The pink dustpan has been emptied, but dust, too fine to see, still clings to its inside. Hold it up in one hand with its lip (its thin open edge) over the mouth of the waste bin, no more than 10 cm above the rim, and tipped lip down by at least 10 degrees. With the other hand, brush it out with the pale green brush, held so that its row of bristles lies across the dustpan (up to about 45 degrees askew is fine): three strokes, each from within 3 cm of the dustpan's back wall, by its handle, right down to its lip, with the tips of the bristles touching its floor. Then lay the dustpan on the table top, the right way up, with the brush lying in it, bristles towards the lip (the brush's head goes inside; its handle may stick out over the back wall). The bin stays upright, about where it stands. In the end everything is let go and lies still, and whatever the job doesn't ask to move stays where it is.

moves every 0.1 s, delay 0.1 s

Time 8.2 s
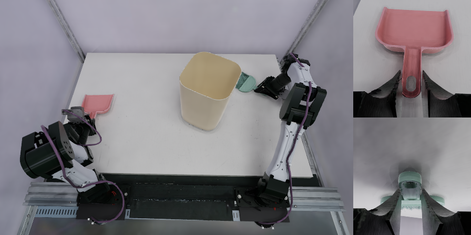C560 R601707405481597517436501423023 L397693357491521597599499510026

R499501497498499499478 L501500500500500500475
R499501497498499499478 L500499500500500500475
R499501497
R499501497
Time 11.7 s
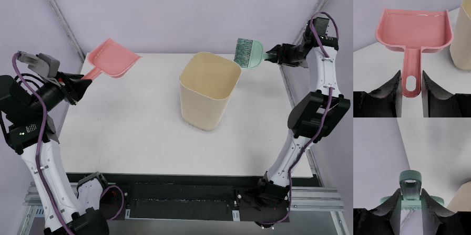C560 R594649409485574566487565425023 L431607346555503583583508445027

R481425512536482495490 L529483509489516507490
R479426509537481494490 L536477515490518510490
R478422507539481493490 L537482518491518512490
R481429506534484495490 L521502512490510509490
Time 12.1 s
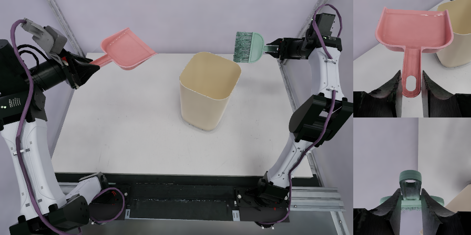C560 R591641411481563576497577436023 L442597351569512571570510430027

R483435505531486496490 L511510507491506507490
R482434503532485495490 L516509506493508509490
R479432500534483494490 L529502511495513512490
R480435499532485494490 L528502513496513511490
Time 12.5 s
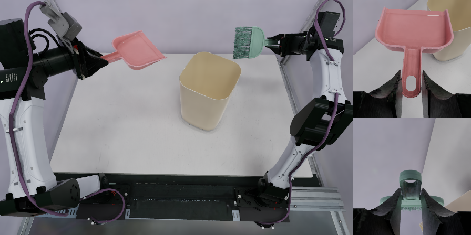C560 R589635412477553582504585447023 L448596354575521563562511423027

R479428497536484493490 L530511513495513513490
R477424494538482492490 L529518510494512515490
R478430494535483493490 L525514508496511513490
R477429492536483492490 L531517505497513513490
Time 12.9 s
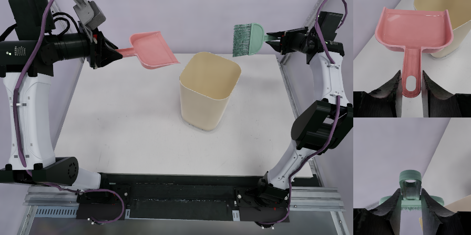C560 R586627412471540587511592462023 L460596358580532551548516414027

R476429489536482492490 L531521504498513514490
R478434488533484492490 L527517504499511512490
R476430484536482491490 L533515502501513512490
R474429481538482490490 L534516501502512512490
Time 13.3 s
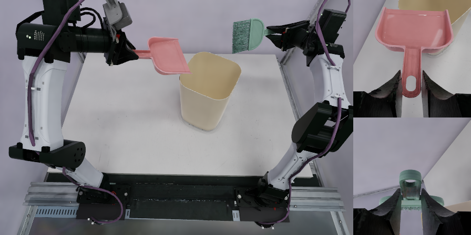C560 R584620411466527590517596477023 L471599358582541540535520408027

R477435481534483491490 L525511501503509509490
R475432478537483490490 L523507499503508506490
R474430475539482489490 L517502498504506503490
R471429470541481488490 L511499501504504501490
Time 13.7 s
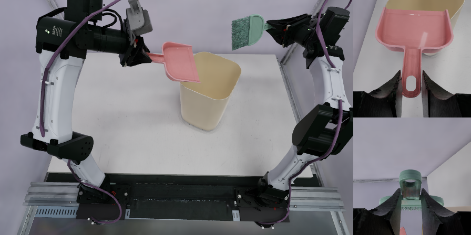C560 R580613410459513590522598495023 L478600357583544535526525407027

R474436472536484489490 L509500502503503501490
R473435469537483488490 L505500504503502500490
R470436466538483487490 L503500505
R467436463540482485490 L503500505
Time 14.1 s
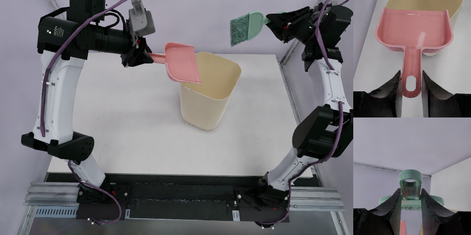C560 R576604408450498587526595517023 L480600357583544534524526407027

R463438458541481484490 L503501504
R469446461535484486490 L502501503
R469447459536485486490 L502502502
R467450456536485485490 L502501501
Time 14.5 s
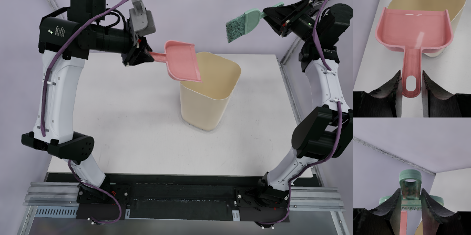C560 R569596404440485579529588538023 L480600358583544534524528407027

R463451453539484484490
R458453449540483483490
R458454446541484483490
R458458443541484483490
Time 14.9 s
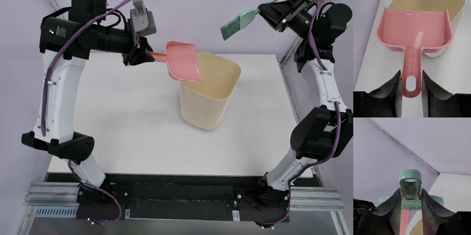C560 R560589398430474567530575560023 L480600358583544534523528407027

R460461441542485483490
R461465440542486483490
R461469440542486483490
R462474439541487484490
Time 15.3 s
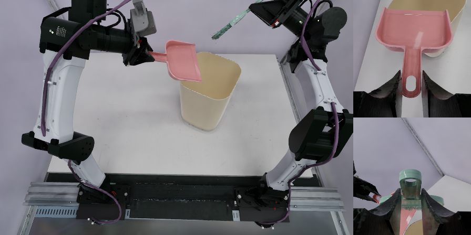C560 R549582389420467550527554580023 L480600358583544534523528407027

R463477439541488485490
R465481439541489485490
R466484439542489486490
R467488439542490487490
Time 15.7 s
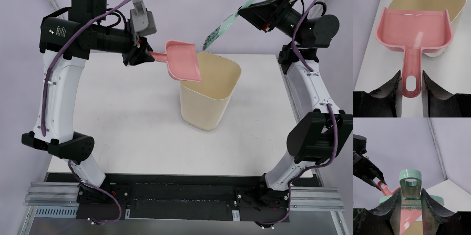C560 R538579378412464531522529593023 L480600358583544534523528407026

R469492441540490488490
R478494451533493490490
R482495455531494492490
R485497460528496494490
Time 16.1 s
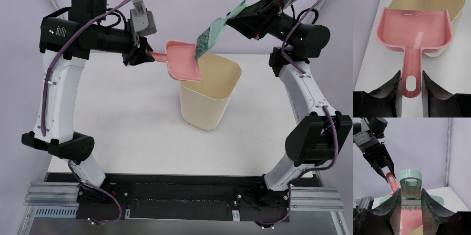C560 R530578368408464515515505599023 L480600358583544534523528407026

R485499462526496494490
R486499464523496495490
R492497470520498495490
R495498473518499496490
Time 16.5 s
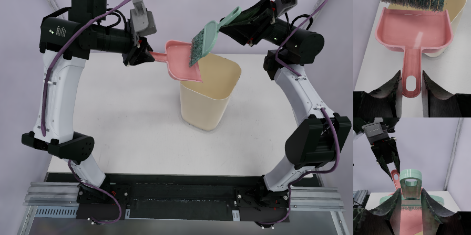C560 R525579363407465508511493599023 L480600358583544534523528407026

R495499476516499497490
R494500476515498497490
R493501477514498497490
R494501477514498497490
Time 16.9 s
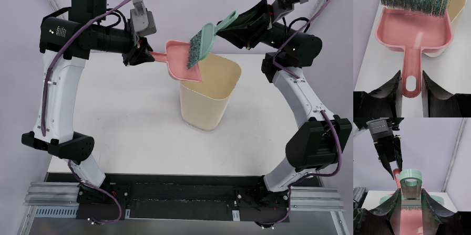C560 R523581361406466506510489599023 L480600358583544534523528407026

R495501477514499497490
R497498478514499497490
R499496479513499498490
R500494481512499498490
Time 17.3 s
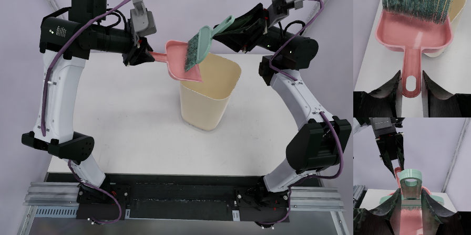C560 R522582359406466505510486598023 L480600358583544534523528407026

R501495482511499498490
R501495482511499498490
R501496482511499498490
R501496484510499498490
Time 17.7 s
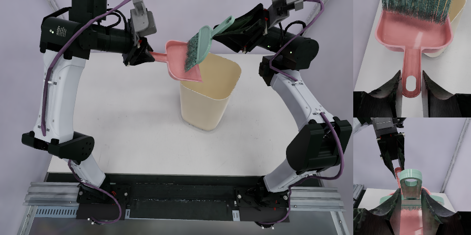C560 R522582358406467504510484598023 L480601358583544534523528407026

R501496487508499499490
R500498493505499499490
hold
R500502502
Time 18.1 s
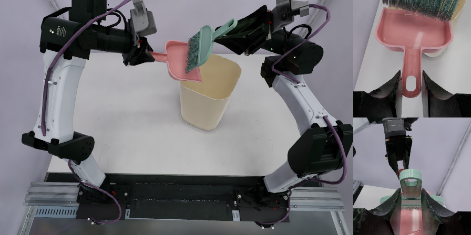C560 R522580354405468500509474596023 L480601358583544534523528407026

R500502503
R500502504
R500502504
R500501504
R500501504
R500501504
R500501503
R500501503
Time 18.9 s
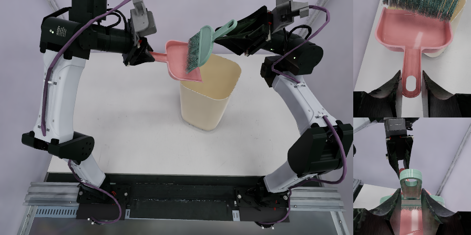C560 R522580354405468500509474596023 L480601358583544534523528407026

hold
hold
hold
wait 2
R497502501501499500490
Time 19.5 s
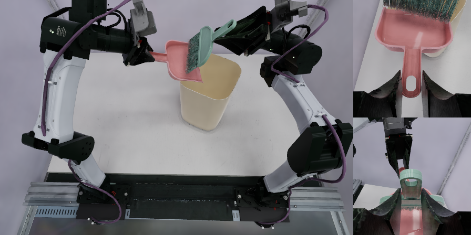C560 R522581355405468500508476597023 L480601358583544534523528407026

R494505501502498500490
R491507502502497500490
R489508501503496500490
R488506499505496500490
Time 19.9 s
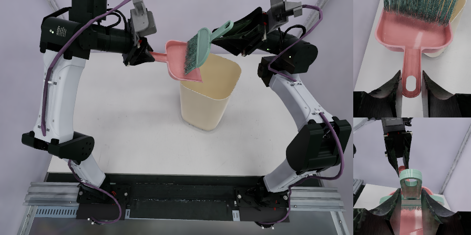C560 R520584356405468499506478597023 L480601358583544534523528407026

R489505498506497500490
R488503496507497500490
R488502496507498500490
R489501495507498501490
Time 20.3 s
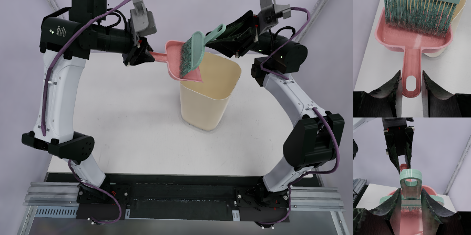C560 R516587357405468496503479598023 L480601358583544534523528407026

R489500496507499501490
R493499498507500501490
R496498499506501501490
R499497501505504502490
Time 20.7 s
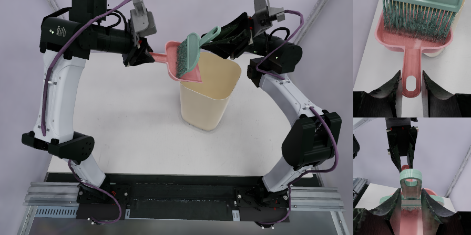C560 R514587356405469493501476597023 L480601358583544533523527407026

R501497502504507503490
R503497502502511505490
R504497500501514506490
R505496498500517506490 L500498500
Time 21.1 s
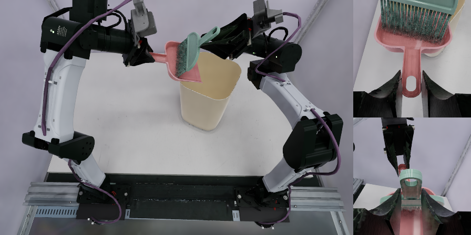C560 R514588357406467500508477597023 L480601358583544533523527407026

R505495499500518506490 L500498500
R505496500498519506490 L500498500
R506498503497520506490 L500498500
R507501504496519506490
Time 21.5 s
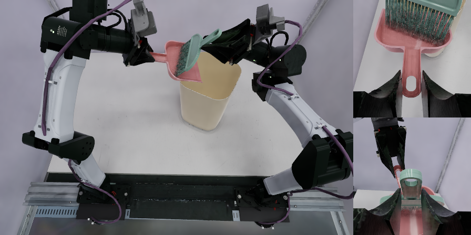C560 R515588356408463515522483596023 L480601358583544533523528407026

R507503504496518506490
R509505504496517505490
R511507502495515505490
R514507500497511504490
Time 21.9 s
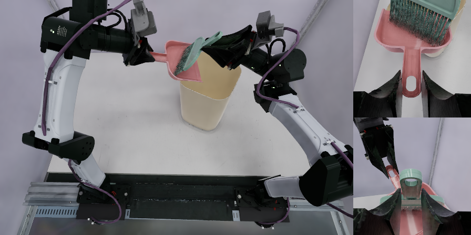C560 R516590357413461531537493593023 L480601358583544534523528407026

R517507499498506503490
R521510501499502501490
R526512503498499501490
R531514504498497500490
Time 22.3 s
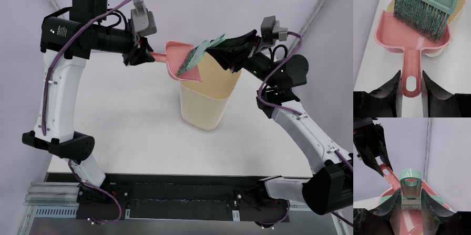C560 R522592359417461539543499590023 L480601358583544533523528407026

R530514503499495500490
R529515502501494500490
R529516500502494499490
R529517499503495499490
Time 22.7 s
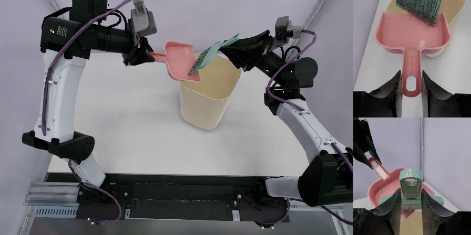C560 R533597364418461541543505590023 L480601358583544533523528407026

R529517498504495499490
R526516497504495498490
R525516497504496498490
R518498491505496496490
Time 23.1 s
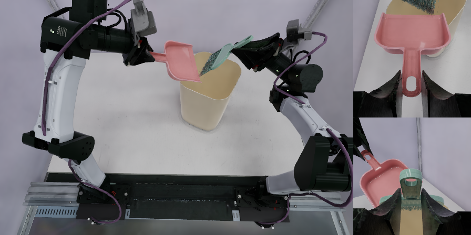C560 R543602368418461541542508591023 L480601358583544534523528407026

R513481484507496495490
R496467478509492492490 L500500499499500500490
R483457475512490490490 L499500499
R477461475511489490490 L500500498498500499490
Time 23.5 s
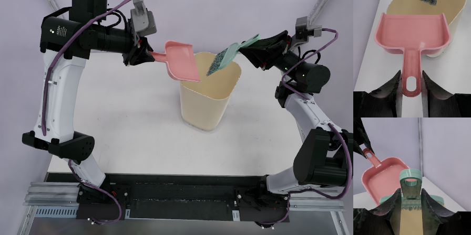C560 R545596366415463536538502592023 L480600358584543534523529407026

R468471477509486491490 L500504498496500499490
R463478478508484492490 L500505498496500499490
R464482482508485493490 L500505498495500498490
R467489487506486495490 L500505498495500498490
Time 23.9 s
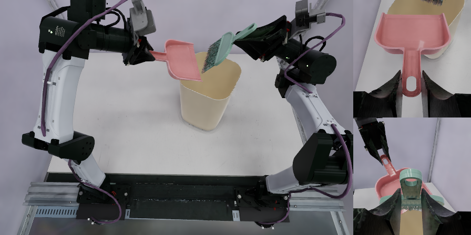C560 R534586360408465519524490597023 L481600357584543532522527406026

R473494491505487496490 L499503499497500498490
R477495492505489497490 L498499499
R481495491506490498490 L498498500
R485494490507492498490 L498496500501499499490
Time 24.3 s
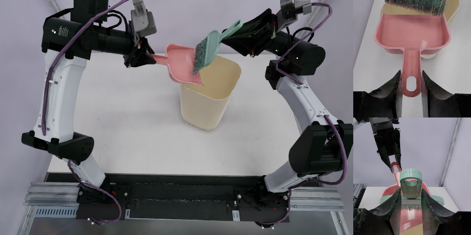C560 R526585360406467509512490599023 L481601357585543531522523405026

R488492489508493498490 L499498501
R489493490508494499490
R490495491508495499490 L500501502
R490496493507495499490
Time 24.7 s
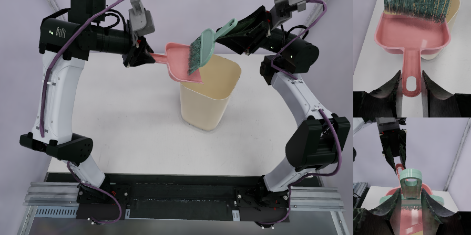C560 R523583358406467501506485599023 L481600357585542532523524406026

R490496494507496499490
R493496494507497499490
R496497494506498499490
R498497494505499499490
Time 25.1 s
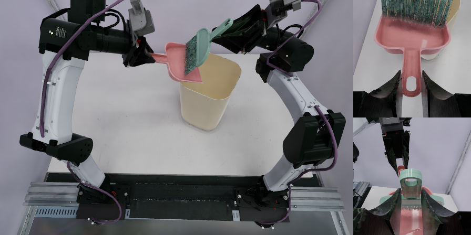C560 R521583358405467498503483598023 L481600357585542532523524406026

R499498494505499499490
R499498495504499499490
R499498495504499499490
R499498496504499500490
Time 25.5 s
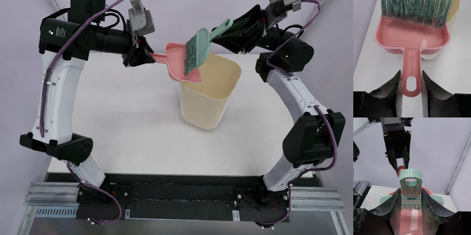C560 R521583358405468497503481598023 L481600357585542532523524406026

R499499497
hold
hold
hold
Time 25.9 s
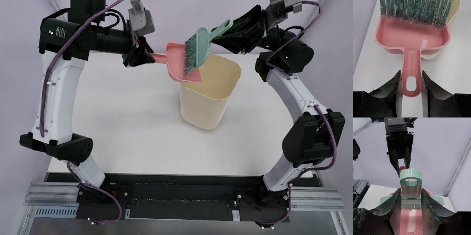C560 R520583357405468495502478598023 L481600357585542532523524406026

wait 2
R497503501
R494506501500499501490
R491509502
R490512503501499501490
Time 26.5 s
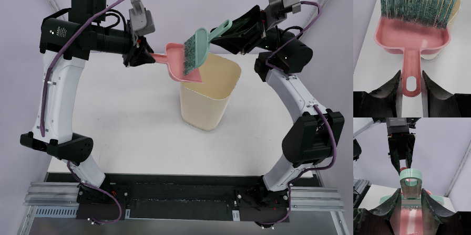C560 R519583356405468493500478598023 L481601357585542531523524406026

R489513505501499502490
R489514506
R489513506
R490511505499501502490
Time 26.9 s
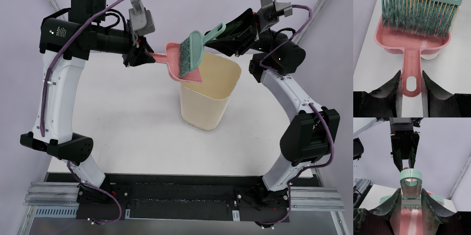C560 R515585355406468490498477597023 L481601357585542531523524406026

R494507506499502502490
R497504507498502502490
R501503508498506504490
R503503509497509505490
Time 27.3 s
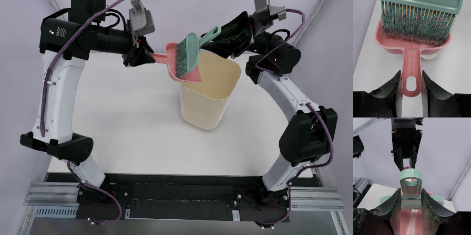C560 R514586355406468489498475597023 L481601357585542531523524406026

R504502509496514506490
R506498505496516506490
R507496502496519506490 L501498499
R507497503495521506490 L501498499
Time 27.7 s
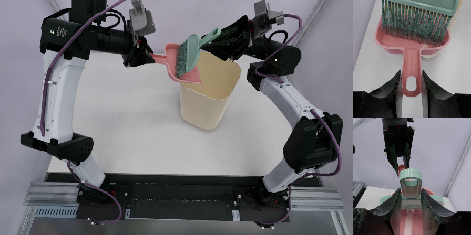C560 R514588356406465501508480598023 L480601357584543532524523406026

R507500506493522507490 L501498499
R507503509492522506490 L501498499
R508508511490521506490 L501498499
R509512511489520505490 L501498499
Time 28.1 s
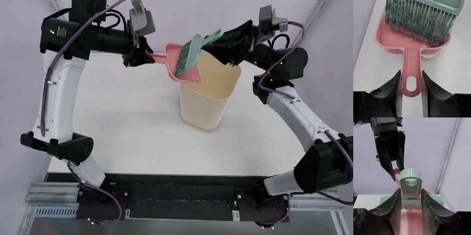C560 R515587355410461518525488596023 L480601357584543532524524406026

R512514509489516504490 L500499499
R515515507490513503490 L500499499
R521515506493508502490
R526517506495504501490
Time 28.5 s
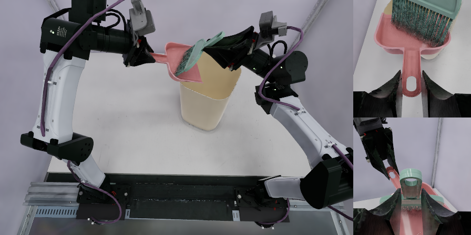C560 R517590356414461532535499594023 L481601357585542532523524406026

R532519510495501500490
R534519510495498500490
R534521509496497500490
R533523507497496500490
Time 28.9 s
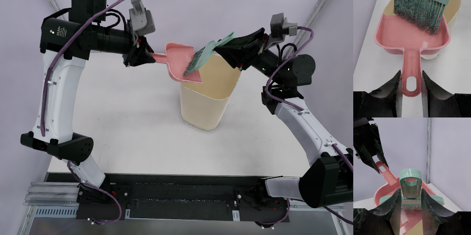C560 R528594362416462537539505592023 L481601357585542531523524406026

R533525505499496500490
R533525504500496499490
R531525504500497499490
R530524503500497498490
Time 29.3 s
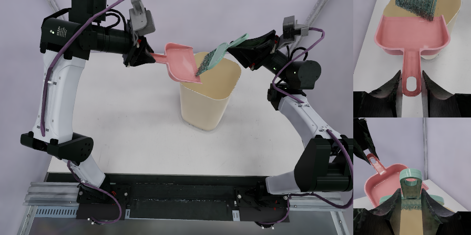C560 R539600367416462538538509592023 L481601357585542531523524406026

R523506497502498497490
R518488491504499496490
R503470483508498493490 L500500500500501499490
R491457477513498491490 L500500501500502498490
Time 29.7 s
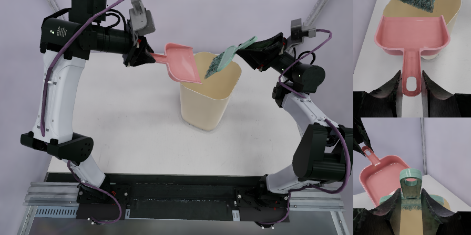C560 R545601368415463537537508593023 L481601357585542531523524406026

R486460476512498491490 L500500501500503498490
R477466476511495492490 L500500502500503498490
R469474479510492492490 L500500504501503498490
R467481484508491493490 L500500504501503498490
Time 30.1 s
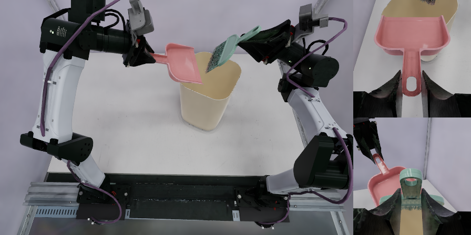C560 R539588361411465528532494595023 L481600357587540529521522405026

R468488488506491494490 L500501506501503498490
R472492493505492495490 L500502506501503498490
R476496496505492496490 L501503507
R481499499504493497490 L501505507
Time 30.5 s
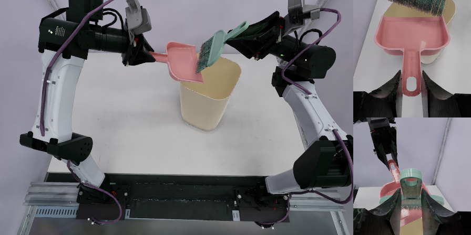C560 R528583356407467515520487597023 L481599357588538527520523405026

R485500500503494497490 L501505506
R491499499503497498490 L500506507
R492497497503497499490 L500506506
R493497496503497499490 L499506506
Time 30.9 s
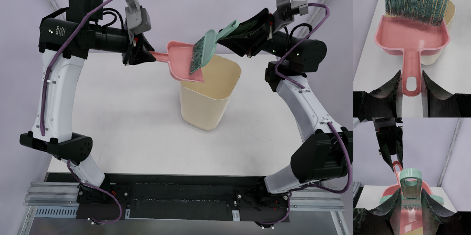C560 R524583357406469510515486598023 L481599357589537527519524405026

R492497497504497499490 L500506506
R491498498504497499490 L500505505
R491497498504497499490 L501504504
R492497498504497499490 L501502501
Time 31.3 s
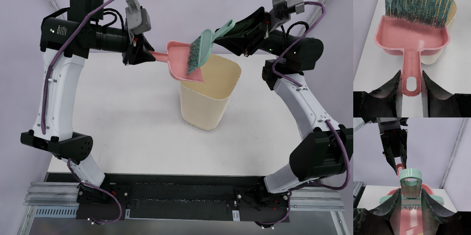C560 R521583357405469506511485598023 L481601359589538527519523405026

R495497498504498500490
R498499498503499500490 L500498498
R500499498 L500498498
R501499497 L500498498
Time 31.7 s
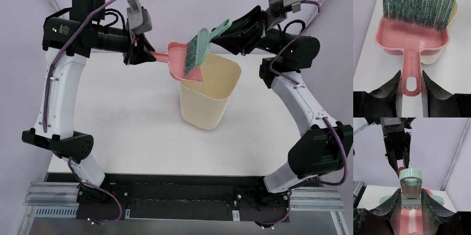C560 R520582357405469504510483598023 L481601359589538526519523404026

R501499498 L499498498
R501499498 L499498498
L500498498
L500498498
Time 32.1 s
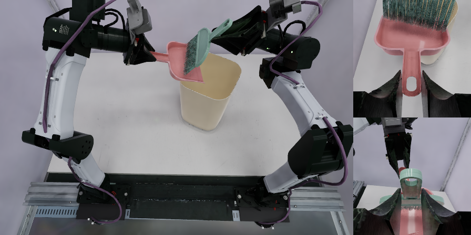C560 R520582356405469504509482598023 L481601359589538526519523404026

L500498498
L500498498
L499498498
L500499498
L500499499
R498503501500499500490 L500499499
R496507502501497500490
R493510503502496501490 L499499499
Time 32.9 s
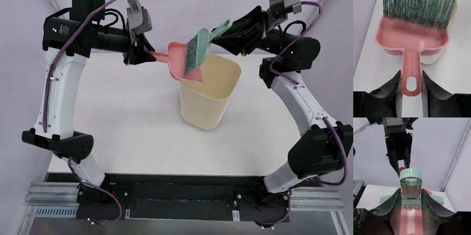C560 R520582356405469503509481598023 L481601359589538526519523404026

R490513505502495501490 L500499499
R488511503503495501490
R487508500504496501490
R487503497504497501490
